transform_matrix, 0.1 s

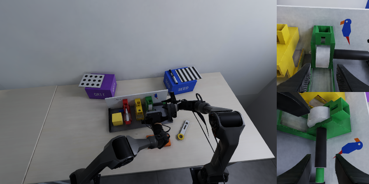R 419 -155 92, 47 69 -55, 70 8 70, 34. L 366 -72 91, 94 9 -33, 10 -100 2, 38. Camera -77 17 874, 62 -1 -79, -6 -100 -3
right matrix: -0.529 0.705 0.473 0.419 0.721 0.079 0.688 -0.155 0.448 0.705 -0.550 0.092; gripper: 0.034
left matrix: 0.328 0.098 0.940 0.366 0.050 -0.995 0.087 -0.072 0.943 0.018 -0.331 0.091; gripper: 0.038

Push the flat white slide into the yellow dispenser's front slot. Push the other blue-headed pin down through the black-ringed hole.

right matrix: -0.519 0.709 0.477 0.413 0.729 0.077 0.680 -0.168 0.446 0.701 -0.557 0.096; gripper: 0.035
left matrix: 0.346 0.099 0.933 0.357 0.041 -0.995 0.090 -0.070 0.938 0.007 -0.348 0.085
